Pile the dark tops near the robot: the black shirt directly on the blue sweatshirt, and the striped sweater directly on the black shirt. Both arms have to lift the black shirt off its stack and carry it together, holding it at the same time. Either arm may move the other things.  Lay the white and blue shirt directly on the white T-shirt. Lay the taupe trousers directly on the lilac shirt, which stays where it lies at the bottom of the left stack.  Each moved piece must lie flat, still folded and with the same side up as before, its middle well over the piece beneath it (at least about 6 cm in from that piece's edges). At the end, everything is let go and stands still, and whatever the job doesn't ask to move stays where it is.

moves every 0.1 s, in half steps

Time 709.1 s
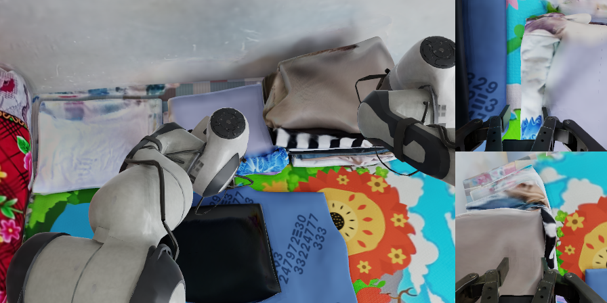C560 R589728405502596527493528404053e592625273 L494765385498597524489476596052e456639278

hold
hold
hold
L500498500
L500494500
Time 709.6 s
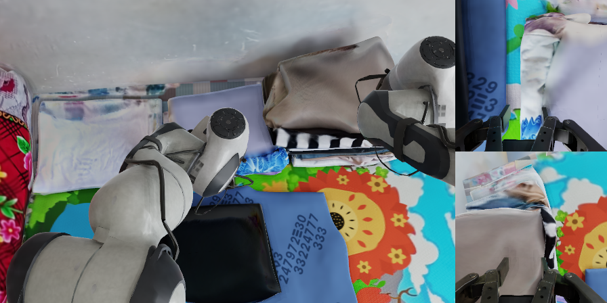C560 R589728405502596527493528404053e592625273 L494765385498597524489476596052e456639278

L500494498500500500460
L500496498500500500460
L500496498500500500460
L499504494498500502465
L500508492498500502481
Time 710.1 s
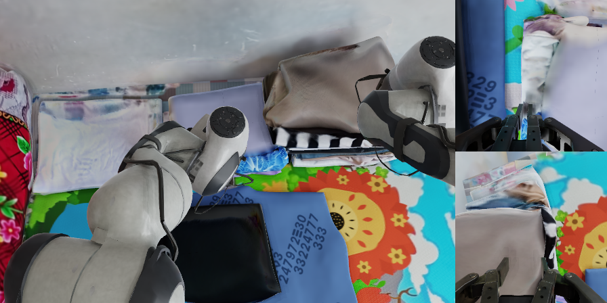C560 R589728405502596527493528404053e592625273 L494763386498597525488475596010e455638278

L499510494498500502488
L499510496498500502490
L499510496498500502490
L499510496498500502490
L499510496
L499510496
L499510496
L499508496
L499504496
L499498496
L499490496
L499482496
L500470492
L500460490
L495450487
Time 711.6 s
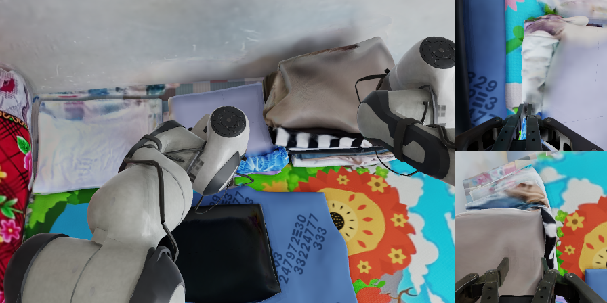C560 R589729405502596527493528404053e592625273 L494762385498597524488476596009e455638277

L489442485
L488446487
L488454487
L488464487
L490470488
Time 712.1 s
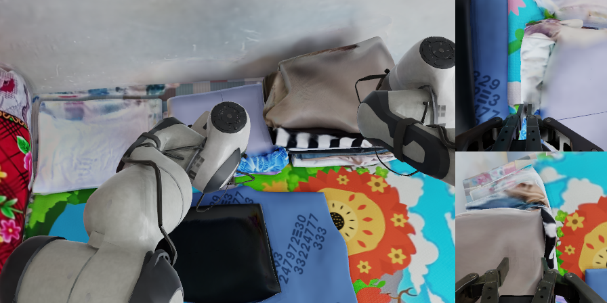C560 R589729405502596527493528404053e592625273 L494759384497597524488476596009e455636276

L490472492
L491476494
L494484499
L498494500
L503500503
